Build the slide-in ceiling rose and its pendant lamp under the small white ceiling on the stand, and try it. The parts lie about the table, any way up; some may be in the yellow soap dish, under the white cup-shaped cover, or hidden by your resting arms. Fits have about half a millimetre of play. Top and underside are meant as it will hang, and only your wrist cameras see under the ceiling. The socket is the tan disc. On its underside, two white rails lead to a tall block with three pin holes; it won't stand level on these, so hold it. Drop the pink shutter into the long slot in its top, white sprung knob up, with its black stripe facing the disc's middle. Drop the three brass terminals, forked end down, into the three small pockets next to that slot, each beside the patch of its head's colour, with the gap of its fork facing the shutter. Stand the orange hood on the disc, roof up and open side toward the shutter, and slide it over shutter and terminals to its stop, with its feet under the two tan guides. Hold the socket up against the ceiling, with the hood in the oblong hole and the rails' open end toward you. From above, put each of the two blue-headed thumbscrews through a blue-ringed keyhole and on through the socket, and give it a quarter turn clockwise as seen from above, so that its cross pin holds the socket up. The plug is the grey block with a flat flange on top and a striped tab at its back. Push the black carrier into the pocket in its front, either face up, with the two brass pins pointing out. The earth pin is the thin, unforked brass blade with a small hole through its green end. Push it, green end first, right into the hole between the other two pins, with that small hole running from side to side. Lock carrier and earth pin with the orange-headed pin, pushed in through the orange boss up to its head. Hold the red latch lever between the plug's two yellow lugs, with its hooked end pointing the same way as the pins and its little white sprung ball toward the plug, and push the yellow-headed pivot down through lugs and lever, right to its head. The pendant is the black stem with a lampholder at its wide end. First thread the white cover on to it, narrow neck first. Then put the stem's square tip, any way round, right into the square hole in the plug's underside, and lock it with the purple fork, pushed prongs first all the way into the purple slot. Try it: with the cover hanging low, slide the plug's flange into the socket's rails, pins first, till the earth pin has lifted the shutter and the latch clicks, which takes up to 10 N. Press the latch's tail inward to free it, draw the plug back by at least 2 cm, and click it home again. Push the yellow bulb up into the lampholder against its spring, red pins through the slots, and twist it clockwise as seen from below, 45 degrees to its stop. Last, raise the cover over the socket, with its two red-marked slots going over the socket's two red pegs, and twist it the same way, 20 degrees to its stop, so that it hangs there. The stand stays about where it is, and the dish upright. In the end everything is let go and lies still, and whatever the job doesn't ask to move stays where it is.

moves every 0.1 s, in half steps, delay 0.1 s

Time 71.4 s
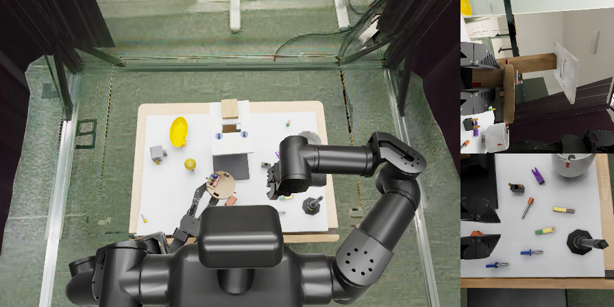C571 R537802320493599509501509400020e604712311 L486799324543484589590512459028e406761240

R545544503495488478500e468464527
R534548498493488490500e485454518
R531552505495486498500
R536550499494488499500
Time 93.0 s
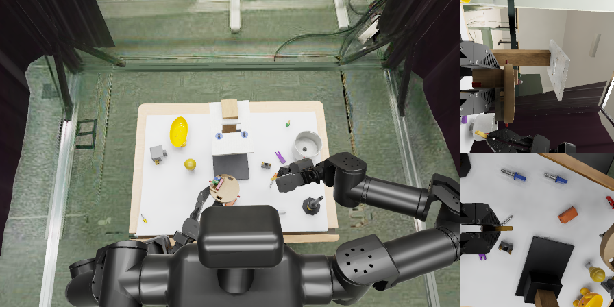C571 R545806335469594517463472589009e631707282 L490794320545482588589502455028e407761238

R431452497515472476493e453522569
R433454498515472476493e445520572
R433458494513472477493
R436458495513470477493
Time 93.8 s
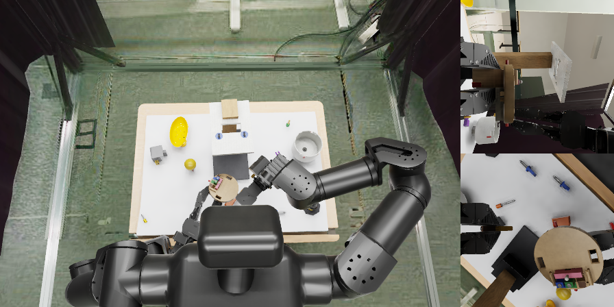C571 R523790333496596527425479562009e606706311 L489795320542484589591503458028e407761238

R452460504514472480493 L537546521485480504490
R468472503509480484493 L536532518488486501490
R467472505510480487493 L538516528494488499490
R468472503510478487493 L544508538496486500490
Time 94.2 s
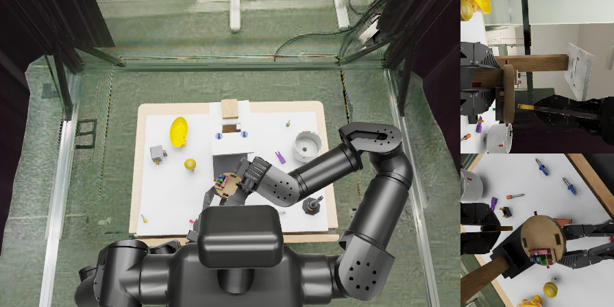C571 R515783333503594534413486548009e592698320 L494803324532493595595503468028e414765235

R468472503510480487493 L550498536498486499490
R470474504510480487493 L535490529501490498490
R471474502508480488493 L527484523503494497490
R474476504507482490493 L521484521503496497490
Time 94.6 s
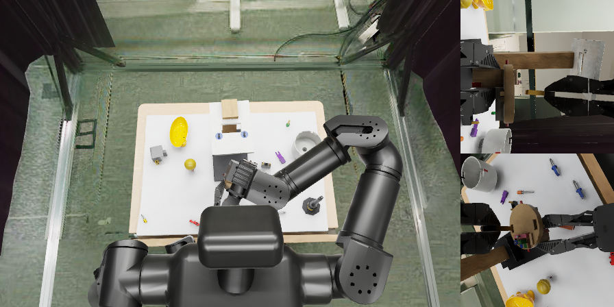C571 R510778333507591540406492534009e583692323 L502803329524494597597501476028e422768236

R479480503508486493493 L519488517
R486486502504492495493e474474504 L511492509
R489498500503494497493e475480502 L505494504
R489504500503494497493 L504496502
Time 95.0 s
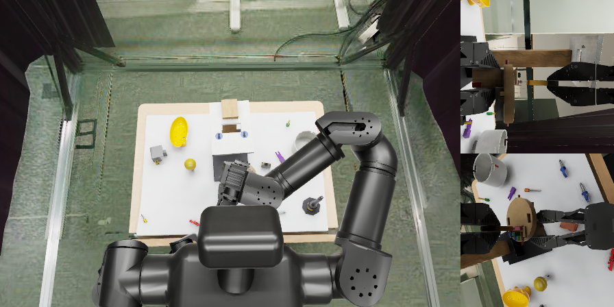C571 R507776333508589544404496527009e577688324 L504802332523493597597501477028e425769237

R489510495503494497493 L504498502
R488510497503494497493 L503498503
R489512495502492495493 L504496502
R490508498502494496493 L504496502
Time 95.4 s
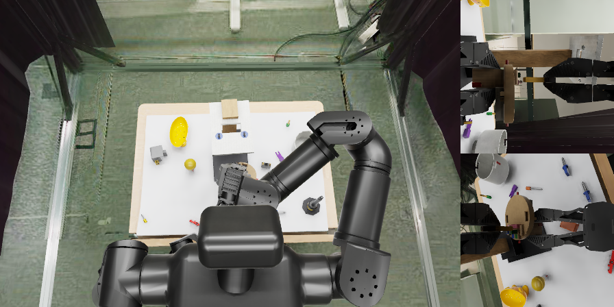C571 R505778332509588546403497523009e573687324 L504802332523493597597501477028e425769237

R495502498 L504496502
hold
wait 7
R496500498
R493500497500500496493
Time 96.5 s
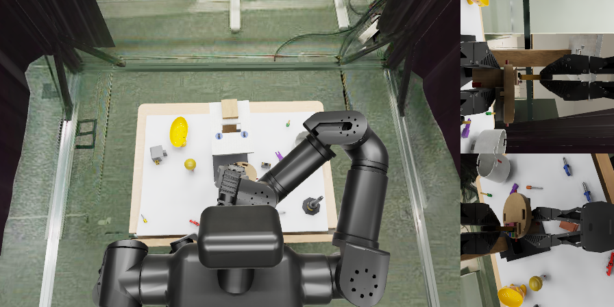C571 R504778332509588547402498522009e571687325 L505801332523493597597501477028e425769237

R494500499
R495498502
hold
hold
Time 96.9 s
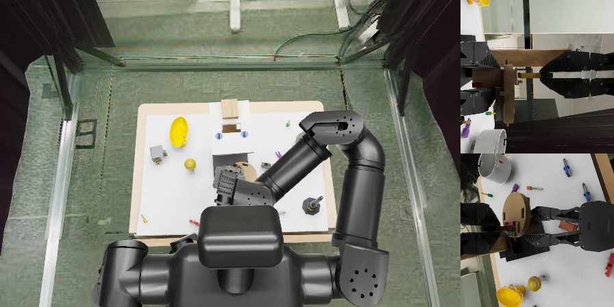C571 R503778331510588547402500521009e569687325 L505801332523493597597501477028e425769237

hold
R500506500499502502493
R500512500501504503493
R500514500
R499514497
R498512499
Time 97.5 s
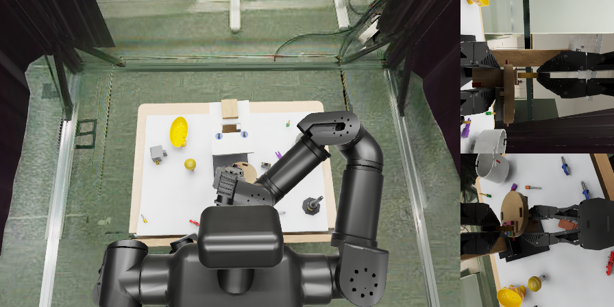C571 R503780331510588547403499523009e568688325 L505801332523493597597501477028e425769237

R499512497
R499512497
R499514497
R499514497
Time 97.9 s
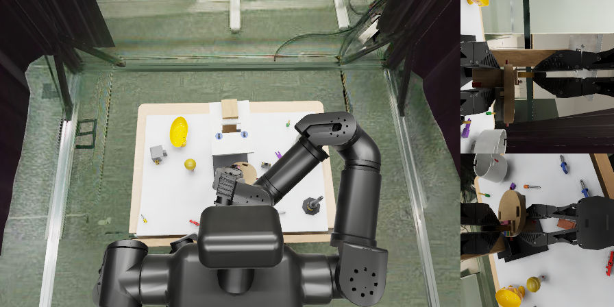C571 R503781331510588547403499523009e567689325 L505801332523493597597501477028e425769237

R500516496
R498516495
R498514495
R498514495
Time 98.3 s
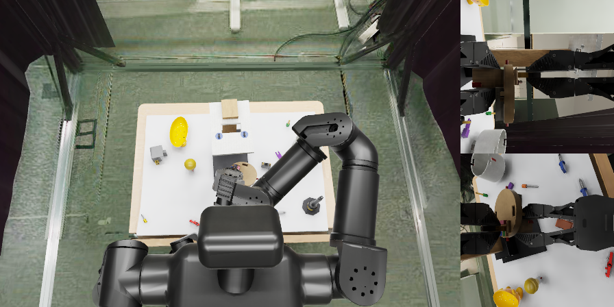C571 R503784331511588547403499523009e566691325 L505801332523493597597501477028e425769237

R498516495
R498514495
R500508496
R499504497
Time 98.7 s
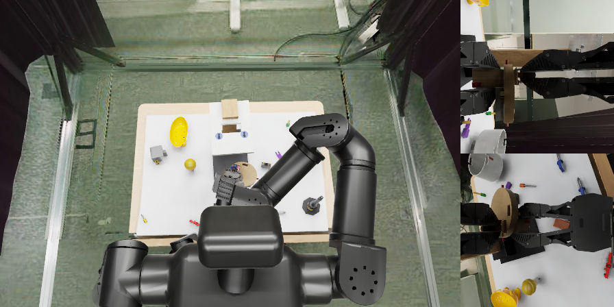C571 R503786330511588547403499523009e565692325 L505801332523493597597501477028e425769237

R499504497
R499504497
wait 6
R500500500500500500514
R500500500500500500510
R500500500500500500508
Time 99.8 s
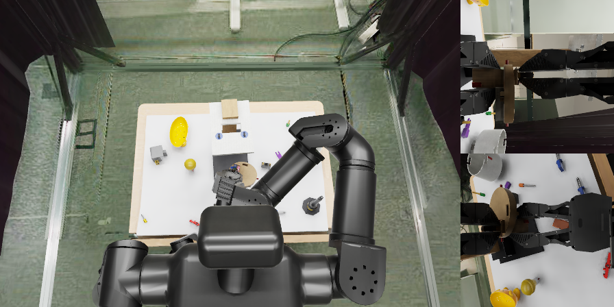C571 R503787330510588547403499523013e565692325 L505801332523493597597501477028e425769237

hold
hold
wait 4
R501478498499502502500
R500456496498504505500
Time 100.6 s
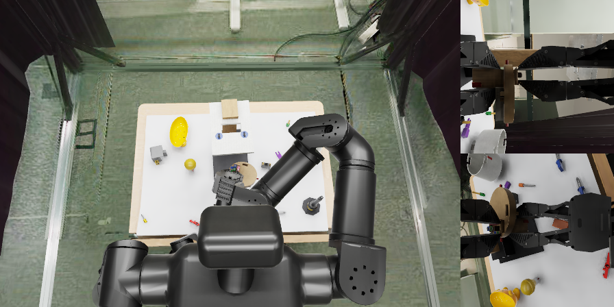C571 R503786329510588547403499523017e566692325 L505801332523493597597501477028e425769237

R500468500494510517500
R502494501489516528500
R507516499486520531500
R508524497484520530500
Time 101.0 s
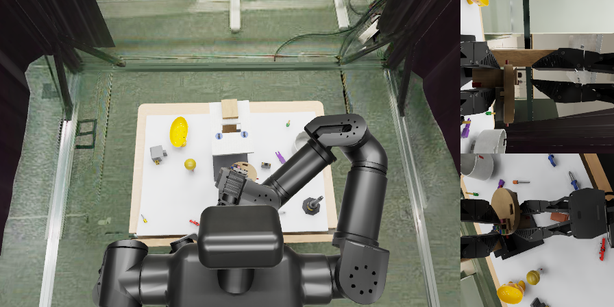C571 R503782329501591542406487531017e576694324 L505801332523493597597501477028e425769237

R509526495484520530500 L484508510
R509526495484520530500 L466516522501502503490
R508524493486520526500 L446518532500502504490
R507522494487518525500 L433516540498500505490
